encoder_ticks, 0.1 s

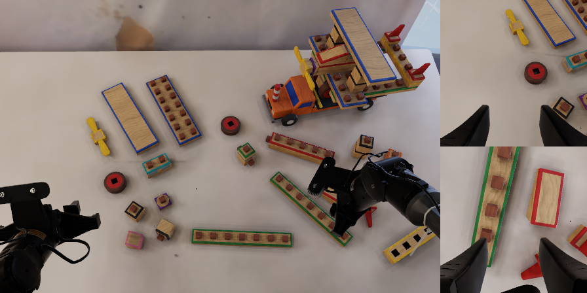R joints 19 91 -52 0 48 -42, 282 -215 78, 14 1 -99, 84 -53 11, 45. L joints 18 48 -32 -16 37 20, 239 336 189, 68 8 -73, 12 -99 0, 44. Camera 10 47 845, 48 0 -88, -1 -100 0
2268,3088,1458,2047,2591,1574,45,2256,2599,1681,1865,2473,2276,44

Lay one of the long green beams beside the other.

2303,3138,1406,2132,2580,1721,47,2256,2599,1681,1865,2473,2276,45
